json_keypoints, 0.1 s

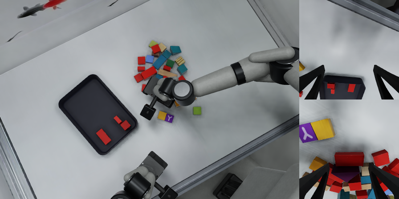R 447 -52 45, -1 -1 -100, 98 18 -1, 70. L 301 190 126, -3 2 -100, -2 100 2, 89. Camera 345 118 1041, 12 -13 -98, -75 -66 0
{"right": {"points": [448.4, -51.0, 165.0, 402.9, -60.2, 45.5, 491.3, -43.6, 44.5]}, "left": {"points": [304.3, 188.4, 246.3, 299.9, 244.8, 127.3, 302.0, 135.9, 125.4]}}

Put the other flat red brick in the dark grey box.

{"right": {"points": [447.2, -50.0, 151.3, 402.1, -58.4, 31.5, 491.1, -41.3, 31.1]}, "left": {"points": [304.3, 188.6, 246.5, 300.2, 244.9, 127.4, 302.1, 136.0, 125.7]}}
